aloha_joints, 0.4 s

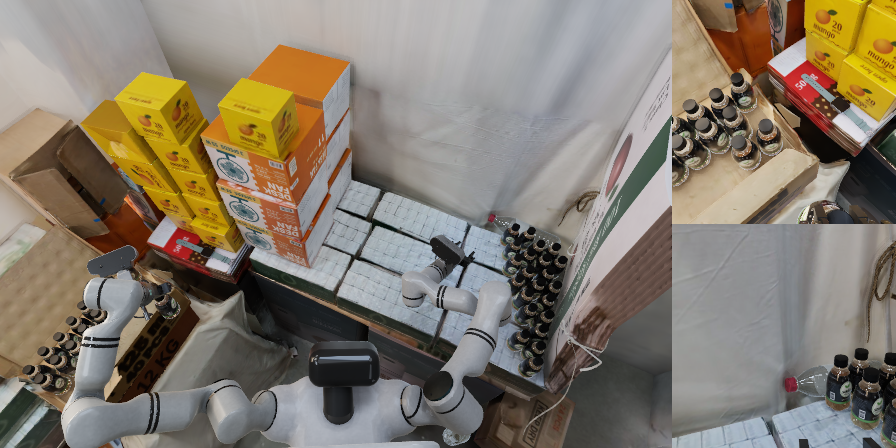R joints 59 70 -150 -100 24 99 118, 479 -412 147, 61 -65 -45, -73 -68 0, 48. L joints 47 -11 22 90 62 89 -210, 282 460 332, 39 17 -91, 41 -91 1, 24. Camera -141 -12 1303, 54 1 -84, -3 -100 -2
[0.824, -0.192, 0.389, 1.575, 1.083, 1.562, -3.669, 0.38, 1.025, 1.218, -2.610, -1.737, 0.411, 1.734, 2.064, 0.75]

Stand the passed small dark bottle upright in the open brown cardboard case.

[0.883, -0.136, 0.468, 1.436, 1.130, 1.551, -3.760, 0.01, 1.040, 1.325, -2.560, -1.455, 0.464, 1.840, 2.093, 0.73]
